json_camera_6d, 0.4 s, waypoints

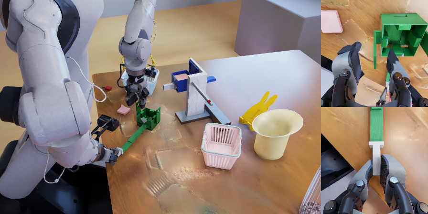R -163 169 1118, 34 21 92, 88 27 -39, 11. L -90 -10 1277, 0 81 58, 88 28 -39, 37. Camera 822, 0 -81 -59
{"right": {"position": [-0.163, 0.169, 1.118], "rotation": [0.333, -0.939, 0.090, 0.878, 0.274, -0.391], "gripper": 0.011}, "left": {"position": [-0.090, -0.010, 1.277], "rotation": [0.481, -0.512, 0.712, 0.877, 0.283, -0.389], "gripper": 0.037}}

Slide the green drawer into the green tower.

{"right": {"position": [-0.159, 0.162, 1.128], "rotation": [0.333, -0.939, 0.089, 0.880, 0.276, -0.387], "gripper": 0.000}, "left": {"position": [-0.090, -0.010, 1.278], "rotation": [0.481, -0.514, 0.710, 0.877, 0.282, -0.389], "gripper": 0.038}}
